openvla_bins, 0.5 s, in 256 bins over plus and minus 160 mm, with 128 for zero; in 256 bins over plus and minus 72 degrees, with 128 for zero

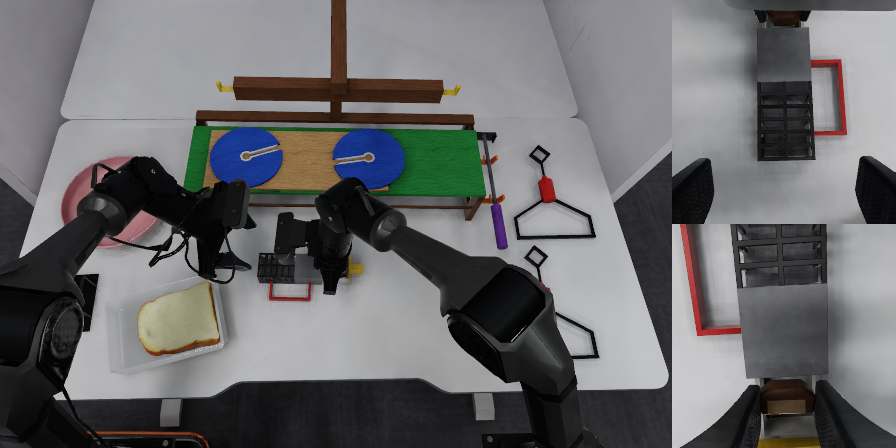R -16 68 849, -12 44 89, 5 -89 45, 28. L -154 36 796, 51 41 76, -4 89 -45, 71. Camera 849, 2 -45 -89

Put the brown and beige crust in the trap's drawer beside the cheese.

133 132 135 128 128 125 45 129 139 150 128 128 127 183
